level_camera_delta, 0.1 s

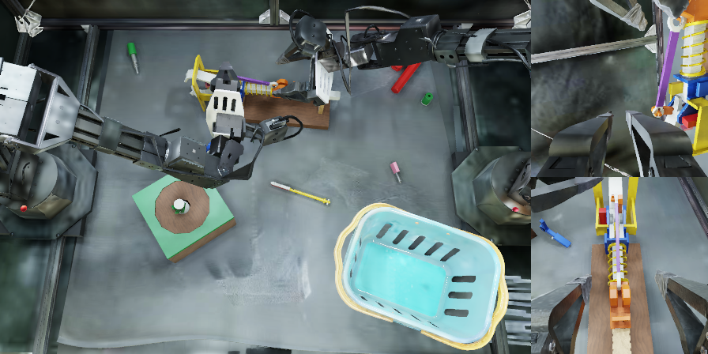R 15 742 462, -84 53 9, 10 -1 99, 61. L -84 692 446, 6 15 99, -16 98 -13, 13. Camera 862, -2 95 32, 100 2 0

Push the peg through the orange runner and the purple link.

R500500500500500500501 L476500516477495499498
